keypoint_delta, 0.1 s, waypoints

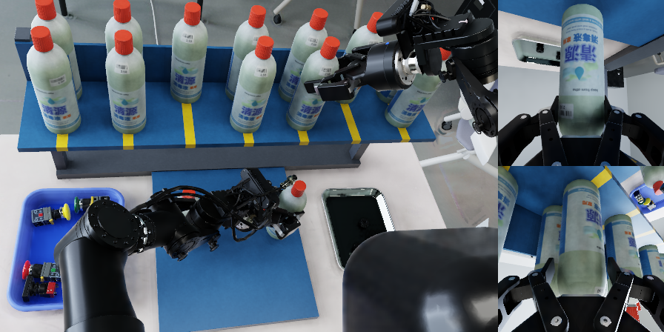R 220 541 579, -59 68 43, -59 0 -81, 72. L 240 829 483, 75 48 46, -53 1 85, 58. Camera 994, 14 82 56, 99 -17 0

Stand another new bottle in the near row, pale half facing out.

R500500499504500504498500498 L500499501508499488494500511
